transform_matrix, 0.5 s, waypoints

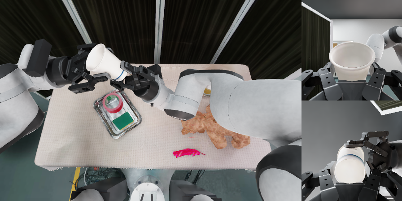R 419 85 468, -2 58 82, -2 82 -58, 58. L 420 104 497, 4 -96 27, -100 -4 0, 64. Camera 188 -22 846, 36 2 -93, 4 -100 -1
right matrix: 1.000 -0.025 -0.018 0.419 0.031 0.816 0.578 0.085 0.001 -0.578 0.816 0.468; gripper: 0.058
left matrix: -0.008 -0.999 0.038 0.420 0.270 -0.039 -0.962 0.104 0.963 0.002 0.270 0.497; gripper: 0.064

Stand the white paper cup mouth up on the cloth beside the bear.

right matrix: 1.000 -0.021 -0.013 0.420 0.025 0.821 0.570 0.084 -0.001 -0.570 0.821 0.469
left matrix: -0.002 -1.000 0.025 0.421 0.258 -0.025 -0.966 0.110 0.966 0.004 0.258 0.503
